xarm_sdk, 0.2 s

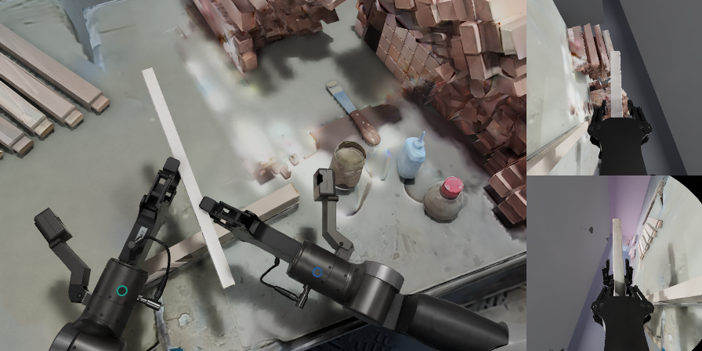R 415 -6 159, 79 59 19, 24 -2 -97, 24. L 480 19 176, 65 -74 17, -25 1 97, 49. Camera 125 59 766, 43 -22 -87, -46 -89 0
right.set_servo_cartesian([415.1, -6.0, 158.9, -79.1, -9.0, -55.1])
right.set_gripper_position(281)
left.set_servo_cartesian([479.5, 19.0, 176.2, 79.9, -10.3, 42.9])
left.set_gripper_position(575)

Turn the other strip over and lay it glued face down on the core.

right.set_gripper_position(0)
left.set_servo_cartesian([479.2, 14.9, 175.4, 79.9, -10.3, 42.4])
left.set_gripper_position(105)
